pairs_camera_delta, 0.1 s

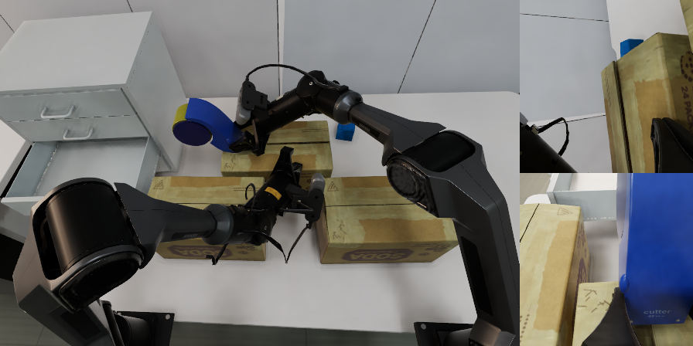R -55 -86 671, -76 32 56, 4 -84 54, 58. L 82 -11 639, 46 -46 75, -4 84 54, 0. Camera 705, -8 -53 -84

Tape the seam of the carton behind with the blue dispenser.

R: position x=-26 y=+3 z=+7 rotation rx=+0.1 ry=+0.4 rz=-0.3 grip=-41 | L: position x=+0 y=+2 z=+2 rotation rx=-1.4 ry=-0.5 rz=+0.6
